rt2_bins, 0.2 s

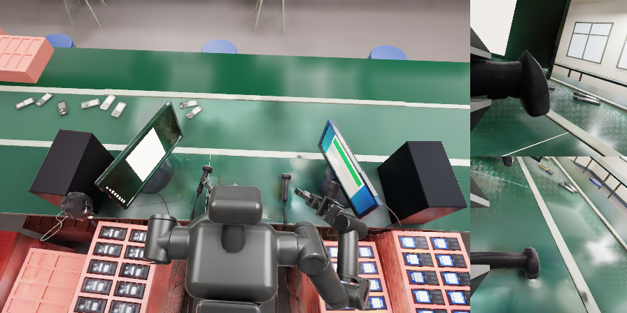R 336 -314 168, 65 54 -53, 8 -75 -66, 62. L 395 173 109, 78 61 -13, 7 -30 -95, 43. Camera -138 -12 1441, 46 2 -89, 5 -100 0

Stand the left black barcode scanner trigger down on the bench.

0 128 128 129 127 128 129 106 130 128 109 129 127 128 206
